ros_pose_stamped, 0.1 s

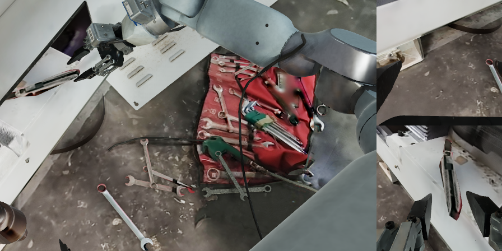R 686 -77 329, 33 79 -52, 94 -26 20, 42. L 425 200 249, 81 -14 -57, -16 -99 2, 101. Camera 99 71 1202, 34 -27 -90, -62 -78 0
right_pose: {position: {x: 0.6858, y: -0.0773, z: 0.3287}, orientation: {x: -0.663, y: -0.567, z: -0.436, w: 0.221}}
right_gripper: {position: 0.0423}
left_pose: {position: {x: 0.4253, y: 0.2003, z: 0.2488}, orientation: {x: 0.883, y: -0.066, z: 0.463, w: 0.044}}
left_gripper: {position: 0.1014}

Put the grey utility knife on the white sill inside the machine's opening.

right_pose: {position: {x: 0.6637, y: -0.0958, z: 0.3578}, orientation: {x: -0.659, y: -0.570, z: -0.437, w: 0.223}}
right_gripper: {position: 0.0434}
